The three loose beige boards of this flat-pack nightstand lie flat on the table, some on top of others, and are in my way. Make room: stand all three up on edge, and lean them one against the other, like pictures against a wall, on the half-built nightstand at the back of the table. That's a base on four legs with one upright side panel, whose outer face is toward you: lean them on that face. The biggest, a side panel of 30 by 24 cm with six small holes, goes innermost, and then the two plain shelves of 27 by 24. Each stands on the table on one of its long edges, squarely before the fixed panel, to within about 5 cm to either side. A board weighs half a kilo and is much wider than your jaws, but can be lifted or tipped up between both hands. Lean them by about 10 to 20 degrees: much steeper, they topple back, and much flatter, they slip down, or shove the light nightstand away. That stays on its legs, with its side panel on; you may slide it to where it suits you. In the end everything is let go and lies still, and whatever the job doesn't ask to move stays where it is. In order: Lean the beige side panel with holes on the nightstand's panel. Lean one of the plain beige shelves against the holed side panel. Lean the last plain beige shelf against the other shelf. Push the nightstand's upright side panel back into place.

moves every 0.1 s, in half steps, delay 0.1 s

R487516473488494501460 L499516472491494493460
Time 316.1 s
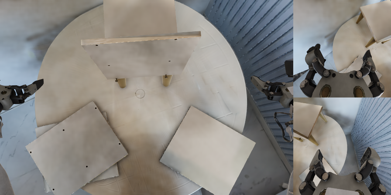C583 R584657287476554581596500528121e579654168 L410659287521558579597498475121e427652170

R473532447476488500460 L499530444481488486460
R452538437472486499460 L495540427477486484460
R434540437470484501460e541484476 L491540425478484482460e484492438
R415540442470484501460e548480479 L487542424478484482460e471486431
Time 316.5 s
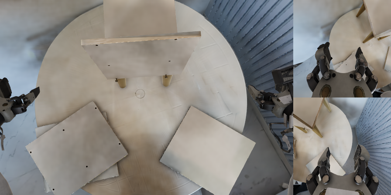C583 R575663276468567567593509536063e581653165 L410666274522566572598482487063e428652164

R415544442470482497460 L487546424477488488460
R407542445474482499476 L487544428479488488475
R405540449476486500490e524490502 L487540430481488486488e478480440
R400538452478488500500e529488509 L484540432481488486500e464474434
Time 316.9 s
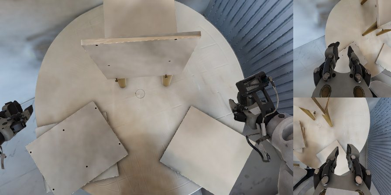C583 R557672265462579549589516542023e586651164 L408674260524573564596470499023e425649152

R404540452478486498500 L483542430481490490500
R404538456478486500500 L486540434481490488500
R399534460478486502500e504500539 L486542436481488488500e479472450
R397536464480488502500e507498547 L484542438483488488500e469464445
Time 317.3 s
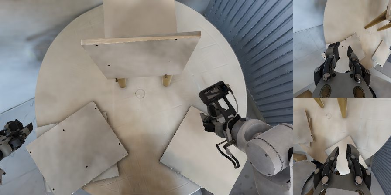C583 R537680256458585531585524547023e586651168 L405682247526579556592463510022e422645142

R405538465480486498500 L484544432483492488500
R403540466480486500500 L484542436483490488500
R394538470480488502500e474506558 L484542438481488488500e478468460
R394538470478488502500e479500568 L486542438481488488500e466460458
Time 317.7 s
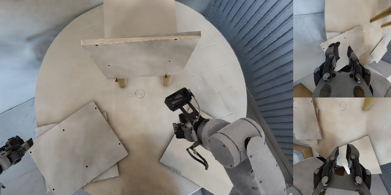C583 R517688249456589515581532549023e583652178 L403690234529582549587456522022e419639134

R400538472478486500500 L484544436481490488500
R400538478478488500500 L486546438481488486500
R394538478476488502500e441500567 L484544440481488486500e474470477
R397540482476486502500e437492572 L486544442479488486500e462464478
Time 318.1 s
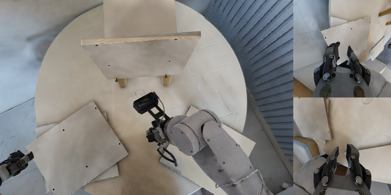C583 R497696244455589495576541550023e574652190 L400699222534585541580451534022e414634129

R401542488476486500500 L484548440477488488500
R410538495476486500500 L489544451479488486500
R418532498476486502500 L492540457481488486500e468480499
R435528506484492500500e448472559 L493534469489492491500e466476495
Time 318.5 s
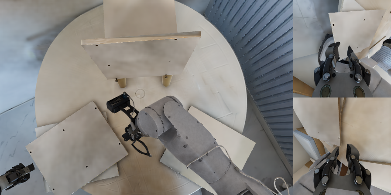C583 R481704242457587478572548550023e562651200 L398706213539586533573450547022e410631127

R445526509494498499500e465472551 L491534467492498497500
R466528519 L494530475
R470524517 L496528483
R478518520 L499524490e486490499
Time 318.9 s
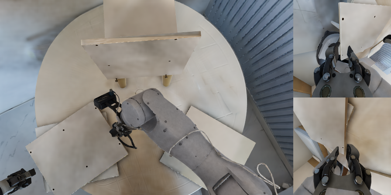C583 R471710245457586473571551549023e553646209 L397713207540587530571450550022e406628126

R486516521e481478528 L501520494e482488500
R493508513e494484523 L501510494
R501504508 L500504496
hold
